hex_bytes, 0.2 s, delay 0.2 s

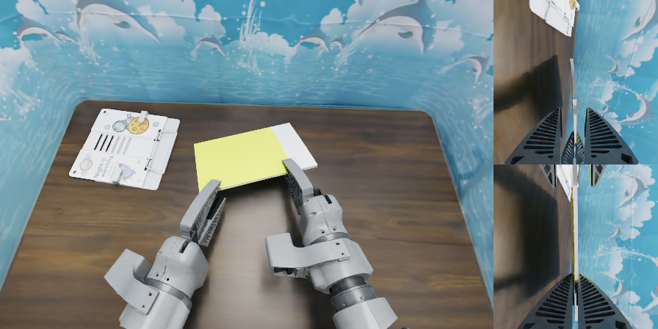R 82 456 211, -22 32 92, -8 -95 31, 5. L -62 448 147, 32 28 90, -9 -94 32, 44. Camera 563, -1 90 43, 100 1 0

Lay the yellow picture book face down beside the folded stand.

8028047FF800800800FFF7FD7F985C800800800A73
